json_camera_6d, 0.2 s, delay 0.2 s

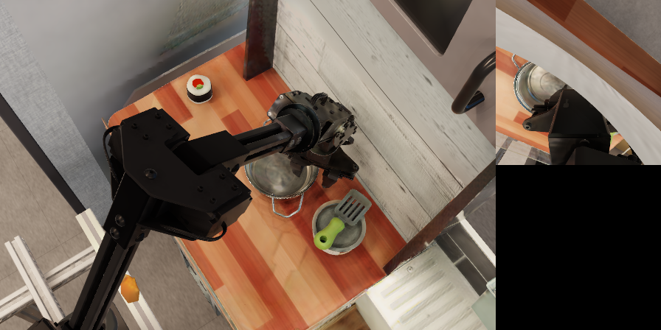R 86 6 857, 0 36 93, 92 36 -14, 29. Camera 848, 0 -36 -93
{"arm": {"position": [0.086, 0.006, 0.857], "rotation": [0.391, -0.859, 0.330, 0.920, 0.364, -0.143], "gripper": 0.029}}

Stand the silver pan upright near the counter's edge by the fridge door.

{"arm": {"position": [0.086, 0.017, 0.877], "rotation": [0.402, -0.852, 0.335, 0.916, 0.377, -0.142], "gripper": 0.024}}
